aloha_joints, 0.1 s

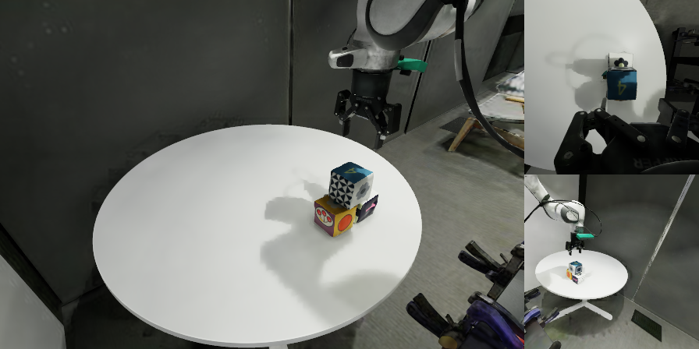R joints 11 7 -8 -126 2 132 -88, 541 28 245, -1 0 -100, -100 -2 1, 88. Camera 197 529 549, 69 -45 -56, -57 -82 -5
[0.185, 0.115, -0.135, -2.204, 0.036, 2.308, -1.531, 0.99]

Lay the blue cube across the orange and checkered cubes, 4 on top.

done
